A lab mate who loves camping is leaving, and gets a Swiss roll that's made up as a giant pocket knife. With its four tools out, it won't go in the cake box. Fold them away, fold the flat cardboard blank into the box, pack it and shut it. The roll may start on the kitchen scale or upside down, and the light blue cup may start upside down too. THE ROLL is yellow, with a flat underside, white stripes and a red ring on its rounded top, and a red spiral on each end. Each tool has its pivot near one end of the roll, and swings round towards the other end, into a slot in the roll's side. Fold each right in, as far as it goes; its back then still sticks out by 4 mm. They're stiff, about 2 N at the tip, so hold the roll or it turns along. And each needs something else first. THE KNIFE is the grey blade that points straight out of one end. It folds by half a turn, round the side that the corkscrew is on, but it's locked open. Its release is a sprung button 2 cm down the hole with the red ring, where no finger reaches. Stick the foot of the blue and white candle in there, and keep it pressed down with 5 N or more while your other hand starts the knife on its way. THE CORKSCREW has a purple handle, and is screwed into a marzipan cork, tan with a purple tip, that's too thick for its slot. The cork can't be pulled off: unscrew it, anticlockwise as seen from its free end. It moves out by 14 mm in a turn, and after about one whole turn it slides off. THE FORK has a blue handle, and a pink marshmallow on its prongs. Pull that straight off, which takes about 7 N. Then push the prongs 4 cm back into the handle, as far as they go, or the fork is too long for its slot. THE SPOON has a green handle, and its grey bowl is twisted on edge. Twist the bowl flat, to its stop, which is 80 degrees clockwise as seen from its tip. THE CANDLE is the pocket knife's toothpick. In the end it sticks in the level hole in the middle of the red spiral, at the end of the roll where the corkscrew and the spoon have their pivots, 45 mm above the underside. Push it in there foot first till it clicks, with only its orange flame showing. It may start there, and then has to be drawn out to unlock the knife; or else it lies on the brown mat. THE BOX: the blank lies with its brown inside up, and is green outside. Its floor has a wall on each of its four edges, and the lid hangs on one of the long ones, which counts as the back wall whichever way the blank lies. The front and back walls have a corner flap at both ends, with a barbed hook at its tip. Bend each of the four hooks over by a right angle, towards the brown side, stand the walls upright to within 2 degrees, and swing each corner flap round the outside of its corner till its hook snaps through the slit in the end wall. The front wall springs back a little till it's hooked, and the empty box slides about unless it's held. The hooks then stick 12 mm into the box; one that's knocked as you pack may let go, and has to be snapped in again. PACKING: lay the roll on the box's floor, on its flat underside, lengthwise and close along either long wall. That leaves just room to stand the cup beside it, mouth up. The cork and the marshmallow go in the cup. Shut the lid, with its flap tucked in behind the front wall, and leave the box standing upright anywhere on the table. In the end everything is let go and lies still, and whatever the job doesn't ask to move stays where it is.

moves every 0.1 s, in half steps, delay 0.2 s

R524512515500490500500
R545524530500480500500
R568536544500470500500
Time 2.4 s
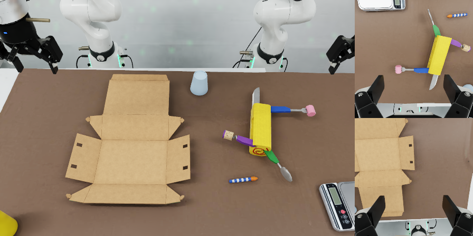C553 R410628380499600499400499506088e410587496 L610630381497600497400497499088e612587500

R556528542498476499500
R558528552497474500500
R559528557496472499500
R565534563496468499500
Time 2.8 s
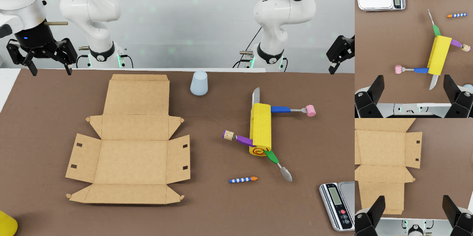C553 R418633383499600501400499495088e411587499 L610630381497600497400497499088e612587500

R550526552497476497500
R553530555497474497500
R559532555497472497500
R570536559497468497500
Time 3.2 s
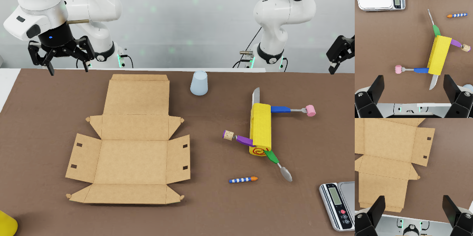C553 R426637389498600501402498482088e412586505 L610630381497600497400497499088e612587500

R557528550498476496500
R558528552498474496500
R560530553497472495500
R569534558497468495500
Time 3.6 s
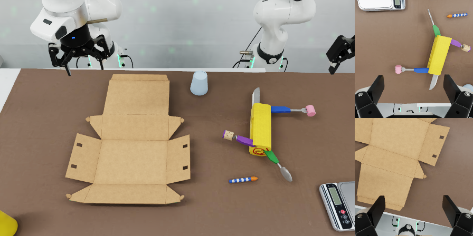C553 R435642395497600501405497470088e413585510 L610630381497600497400497499088e612587500

R554528551497476495500
R557528553497474495500
R559528555497472495500
R569534558497468495500
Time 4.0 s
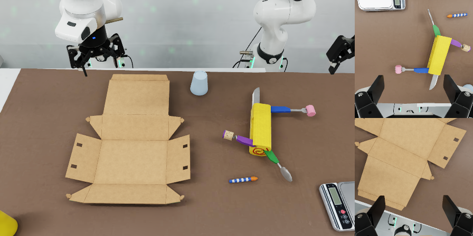C553 R444646400497600501410498457088e413585514 L610630381497600497400497499088e612587500

R553526549497476495500
R556528552498474496500
R557528553500472494500
R569534558498468493500
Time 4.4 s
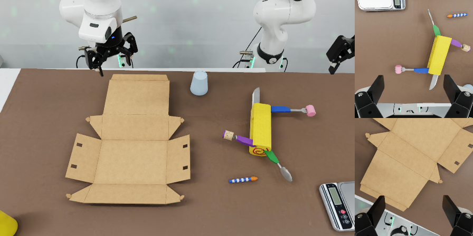C553 R453651406497600501416498446088e414585518 L610630381497600497400497499088e612587500

R552526547497476495500
R554526551497474495500
R557528553497472495500
R566532558498468493500
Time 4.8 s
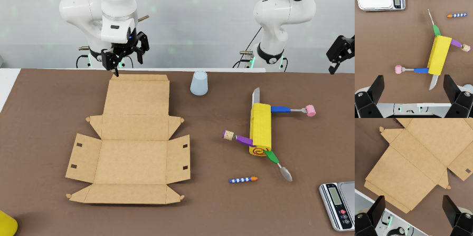C553 R462656412497600501424498435088e414585520 L610630381497600497400497499088e612587500

R551524548498476496500
R553526549498476496500
R555526549498472496500
R566532555498468493500
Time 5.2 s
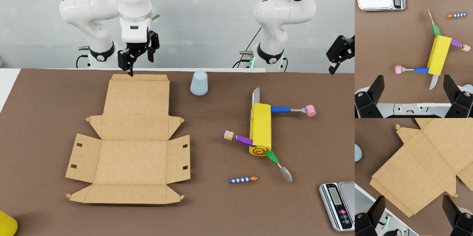C553 R470661418497600501433499426088e414585522 L610630381497600497400497499088e612587500

R551524545500476494500
R554526548500476494500
R555528549500472494500
R567534554500468494500
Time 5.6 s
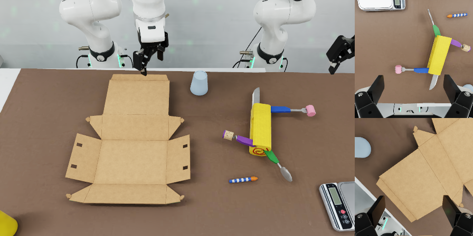C553 R479665423497600500443499418088e414585522 L610630381497600497400497499088e612587500

R552526544500476494500
R556530545500476494500
R561532543501472496500
R572538548502468494500
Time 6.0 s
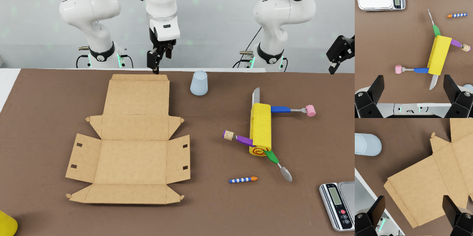C553 R487669430497600500454498411088e415585523 L610630381497600497400497499088e612587500

R557532538502476494500
R562534539502474494500
R566536540504472495500
R575540547504468495500
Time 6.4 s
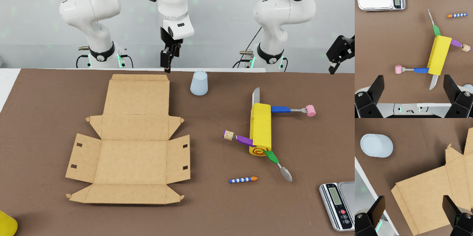C553 R495673435498600499466498406088e416585522 L610630381497600497400497499088e612587500

R560532537504476495500
R563534537503474497500
R566534537503472497500
R575538542503468497500
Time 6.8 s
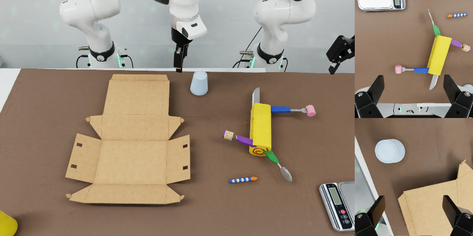C553 R504678441498600499479499402088e418585520 L610630381497600497400497499088e612587500

R560530532503476497500
R562532532501474498500
R562534529500472497500
R568536528498470499500
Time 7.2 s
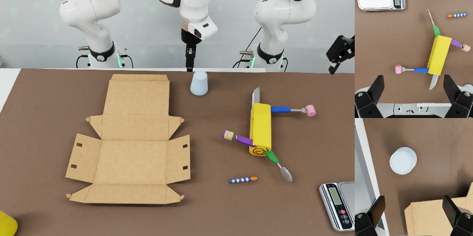C553 R512683448499600500491500400088e420585517 L610630381497600497400497499088e612587500

R554528519498476499500
R539534509499482502500
R527536499499488502500
R519538493497490500500
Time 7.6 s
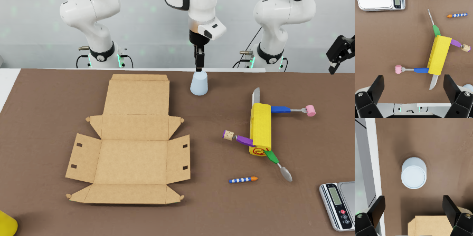C553 R520688453500600501502501400088e423586514 L610630381497600497400497499088e612587500

R516532493497492500500
R512528495497494500500
R508526494497494500500
R505524494496496502500
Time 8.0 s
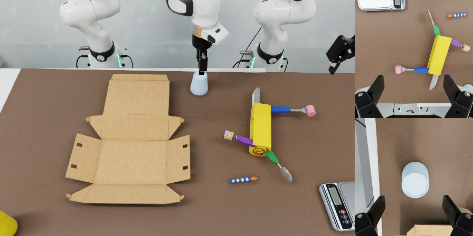C553 R522693454500600502505502400088e425587511 L610630381497600497400497499088e612587500

R504524495496496502500
R503526497496496502500
R503526497
R501522496
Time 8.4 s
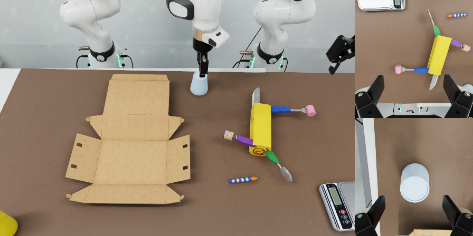C553 R523696453500600502506502400088e426587509 L610630381497600497400497499088e612587500

R501516496
R501510496
R501508496494498500500
R501506496494498500500
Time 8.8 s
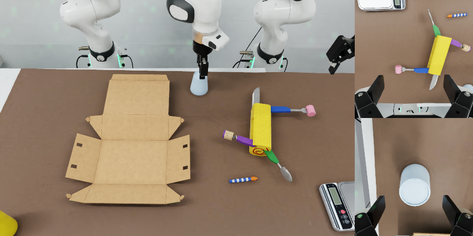C553 R523698453500600503506503400088e427587508 L610630381497600497400497499088e612587500

R501506498
R500504500
R501504498
R501504498
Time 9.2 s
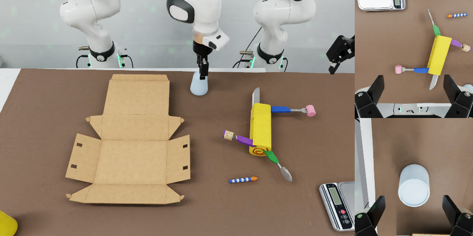C553 R523699453500600502507502400088e427587507 L610630381497600497400497499088e612587500

R500504497
R500504497
R500504497
R500504497
R500504497
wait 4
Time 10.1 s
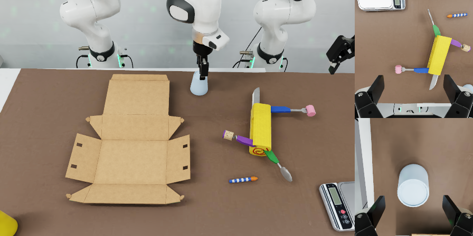C553 R523699453500600501508501400088e427587507 L610630381497600497400497499088e612587500

hold
hold
R500512500 L485498506500490513495
R500526500 L471496512499480526495
R500538500 L458494519500470537491
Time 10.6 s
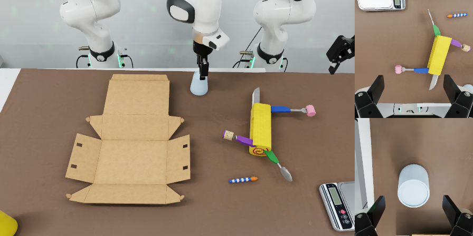C553 R523699453500600500507500400088e427587507 L610630381497600497400497498088e612587500

R499544502 L454494524501464543495
R500546500 L453492531501462545491
R500544500 L449490536500460547495
R500530500 L449490538500460547491
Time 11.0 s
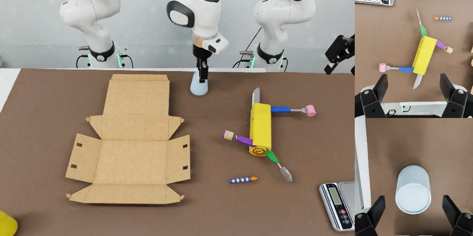C553 R523704453500600500507500400088e428588505 L605629382481598497403481487079e613587501

R500516500 L448490540501460545495
R500504500500500500460 L448490540504462545491
R500498500500500500460 L448490540505462546495
R500496500498500499460 L448490537507462548491
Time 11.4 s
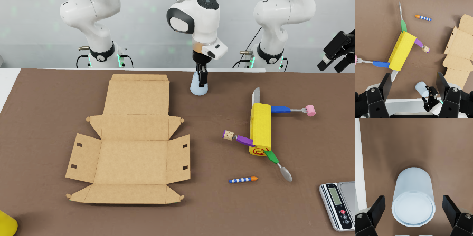C553 R523709453500600501507501400088e430589503 L597628385460591493414460470069e613586506

R498496499498500499460 L449492536508462549495
R498496499500500500460 L451492537511464549491
R497496500500500500460 L449490538513466550495
R497496500500500500460 L449488538514468548491
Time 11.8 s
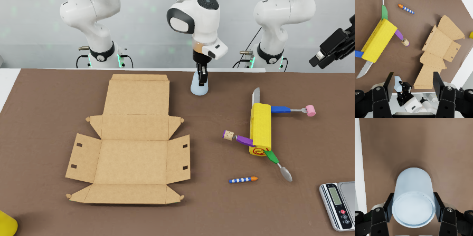C553 R523709453500600500508500400061e430589503 L590627388441580489431444455060e613586513

R497496500 L451488537516468550495
R497476500 L451486537518470550492
R497456500 L451486537520472551500
R497436500 L451486537521474549494
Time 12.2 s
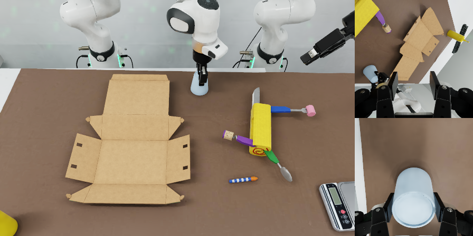C553 R523709453500600500508500400061e430589503 L583626391426565486453434442051e613586518

R494420500 L449486536523474551500
R495410503 L449484536523476551500
R495408506 L448484537524478552500
R495412496512510489490 L448482537524482552500
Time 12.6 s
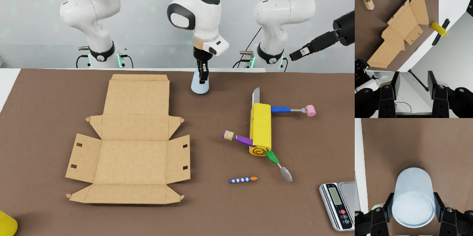C553 R524704452500600498508498400061e428588505 L576625394413547484476432430045e613586523

R499416483521520476490 L448482537527482552500
R497420469525526467490 L448482537527484552495
R495422456528530464490 L446480536527484552495
R497422453527530462490 L437484528522486542495
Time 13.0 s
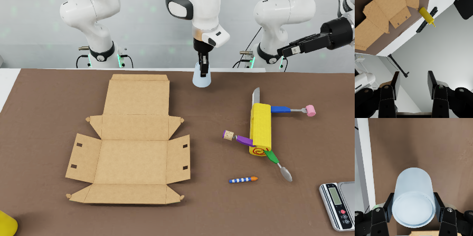C553 R524693450505600501500501400061e425587509 L568624397405527482498438421045e613587526

R502422457528530461490 L426486519519488534500
R507420461528530461490 L421488510513492522500
R508418462529530459490 L421490504508494512500
R508416462529528459490 L445488503505496507500
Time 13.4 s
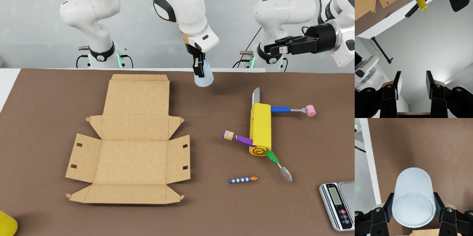C553 R524685442524597511484515402061e422586511 L559624399403510479513447416040e613587529

R508414462532526459490 L469486503503496505500
R507414461533526460490 L489486504503494505500
R509412461535524459490 L497486503503494505500
R511410459535524459490 L497488503503494505500
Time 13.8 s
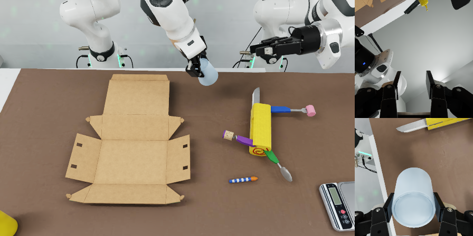C553 R524676435543589517471532410061e420586510 L551624399402508479514449415040e613587529

R515410458536522457490 L496488505503496505500
R516412456538520458490 L496488505503496505500
R519412453540520458490 L496488505503496505500
R521414447540518458490 L496488505503496505500
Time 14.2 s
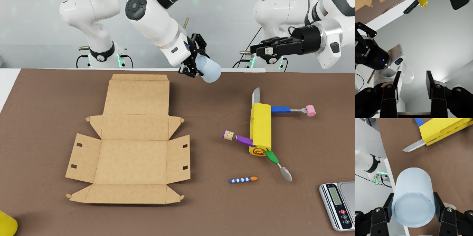C553 R523666428560577523465551422061e418586509 L551624399403508479514449415040e613587529

R522416443543518458490 L496488505503496505500
R523414441545518459490 L496490507
R523412441546516461490 L498492509
R523408438546514461490 L501492508
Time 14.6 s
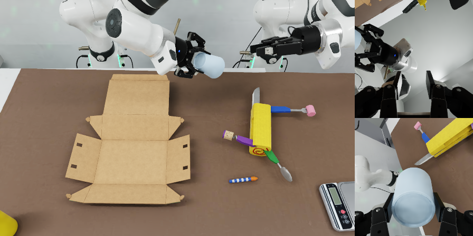C553 R524657422574561529466570437061e418586504 L551623398403507478516450415040e613587529

R522406437548514459490 L504494508
R520404436548512459490 L503494505
R517404436548512459490 L503496505
R516422450533506467490 L502496504
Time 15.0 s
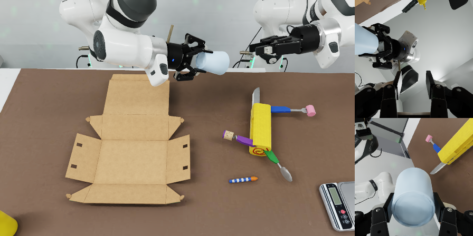C553 R525648415584542533473587459061e419588497 L551623399403506478516450415040e613587529

R513426453530506470490 L502496504
R513426456529506469490 L502494504
R512422458529506469490 L502494504
R508434465521504476490 L502494504
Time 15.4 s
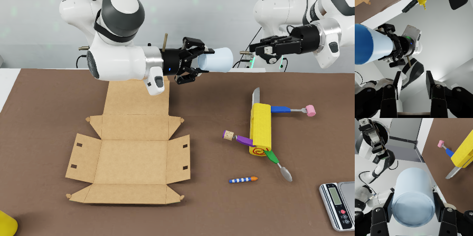C553 R526642409590526535481596477061e420590491 L551623399403506478516450415040e613587529

R506438465518502476490 L502494504
R506438468515502476490 L502494504
R506438468515504476490 L502496504
R503442469514504478490 L502498504
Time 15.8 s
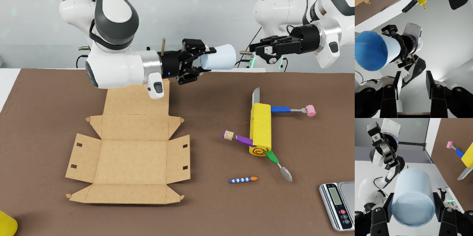C553 R527637406592516535487598488061e420591488 L551623399403506478517450415040e613587530

R503442469514504478490 L502500504
R502442470512502479490
R502442470511502478490
R500448472508502481490
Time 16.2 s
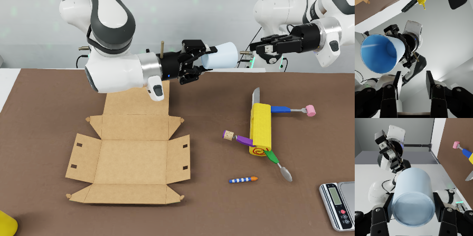C553 R527635404593510535491599496061e421592486 L551622399403506477517450415040e613588530

R499452476505502481490
R500456479504502483490
R500456482501502483490
R501456483500502484490
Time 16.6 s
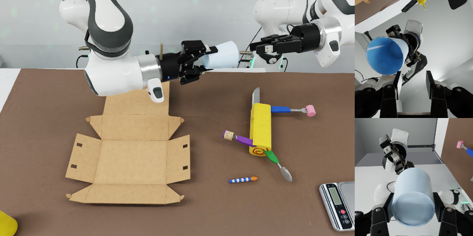C553 R527633402594507534493600500061e421592485 L551622399403506477517450415040e614588531

R500458484500502484490
R500458484500502484490
R500458484500502484490
R500458484500502484490
R500458484500502484490
R499464486499500486490
R499478489498500490490
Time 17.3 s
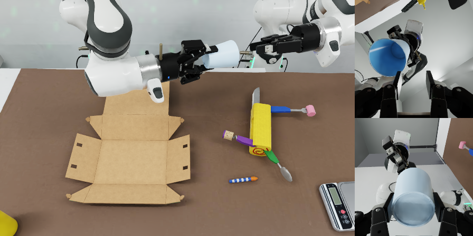C553 R527631402594504534495600501061e421592484 L551622400403506477517450415040e614588531

R501490493
R504498495
R506498500
R506498500
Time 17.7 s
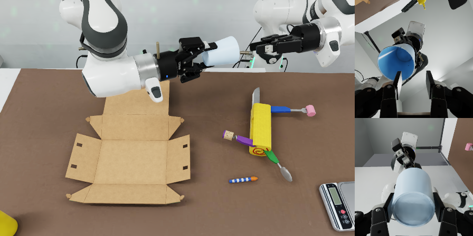C553 R527628400594501533499600501061e420593484 L551622400403506477517450415040e614588531

R504498501
R503498500
R503498500
R503498500
R503498500
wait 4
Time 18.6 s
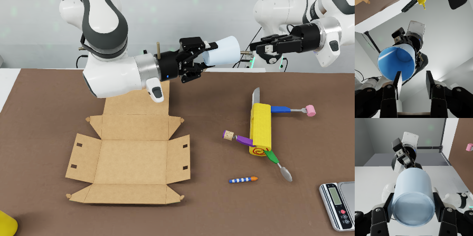C553 R527628400594500533500600500061e420593484 L551622400403506477517450415040e614588531

L487502497
L474502494
L462504489
L453506487
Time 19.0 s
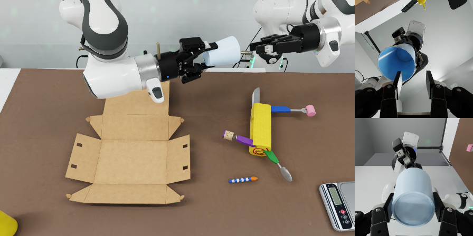C553 R527628400594499534501600500061e420593483 L551622400403506477517451415040e614588531

L455508485
L459510484
L466510482
L477510481
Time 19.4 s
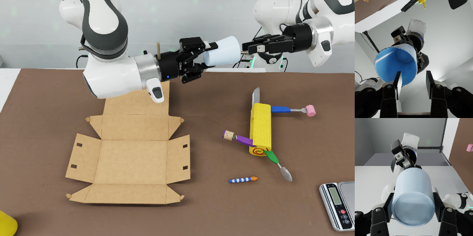C553 R527628400594499534501600500061e420593483 L545622399403506477518451415040e614588531

L478510479
L477510478
L474510475
L471510476500502500500
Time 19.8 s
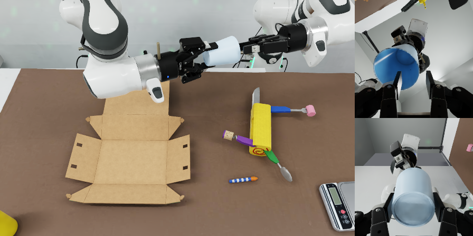C553 R527628400594499534501600500061e420593483 L542623399403506477518451415040e613588530

L474508475
L479506475
L485504474
L489504475
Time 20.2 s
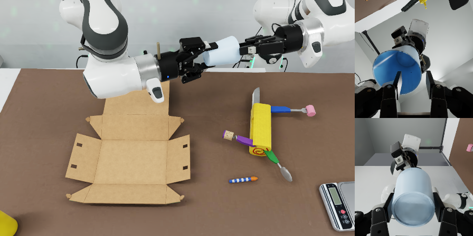C553 R527628400594499534501600500061e420593483 L540623399403506476518452414040e613587530

L489504475
L490504478498502499460
L491504482498502499460
L494504485498502499461
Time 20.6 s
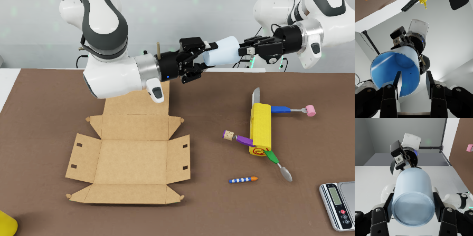C553 R527628400594499534501600500061e420593483 L539623398403506477518452414040e613587529

L495504488498502499476
L492508491498502499491
L494508492498502499493
L494508492498502499493
